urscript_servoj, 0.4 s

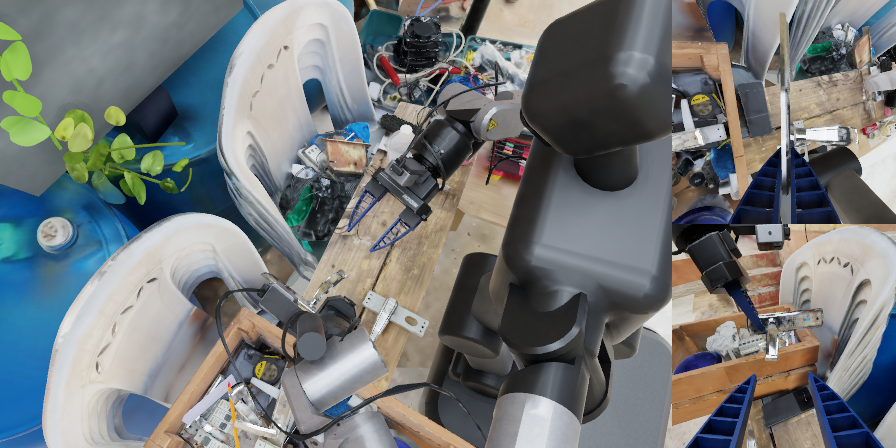R joints 0 -29 27 -139 127 -48 64, 281 66 339, 38 88 -29, 91 -42 -6, 51. L joints -61 108 -68 -134 103 39 66, 302 220 317, 24 -42 -87, -26 -89 36, 7. Camera 196 433 1295, 14 -36 -92, -94 -35 0
servoj([-0.0030, -0.5066, 0.4706, -2.4254, 2.2185, -0.8452, 1.1170]) # right
rq_move(129) # right
servoj([-1.0569, 1.8884, -1.1904, -2.3390, 1.8052, 0.6787, 1.1518]) # left
rq_move(238) # left

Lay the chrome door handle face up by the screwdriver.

servoj([-0.0126, -0.4889, 0.4912, -2.4047, 2.2231, -0.8365, 1.1054]) # right
rq_move(130) # right
servoj([-1.0433, 1.8958, -1.2018, -2.3463, 1.8344, 0.6355, 1.1871]) # left
rq_move(255) # left
